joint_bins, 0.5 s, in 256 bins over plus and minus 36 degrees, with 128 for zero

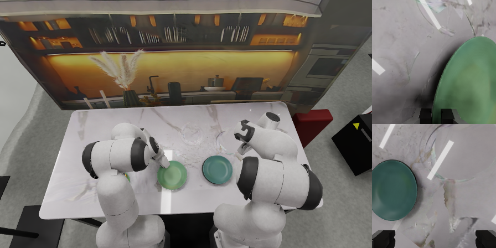R joints -25 -1 4 -145 11 134 -15, 399 -356 172, -10 19 -98, 49 -84 -21, 77. L joints 5 24 -9 -139 -29 137 112, 392 144 28, -37 -36 -86, -61 -60 52, 9. Camera -94 -4 1219, 55 -1 -84, -5 -100 -2

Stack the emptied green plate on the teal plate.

128 129 128 128 127 128 128 255 132 100 129 128 130 89 121 2
